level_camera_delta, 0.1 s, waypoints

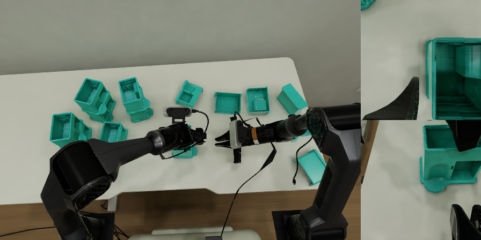R 107 771 251, -86 52 1, 1 0 100, 13. L -26 745 266, -1 95 32, 100 1 1, 93. Camera 852, -4 91 40, 100 4 0

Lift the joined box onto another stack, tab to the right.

R500500500500500501499 L503532500500501499501
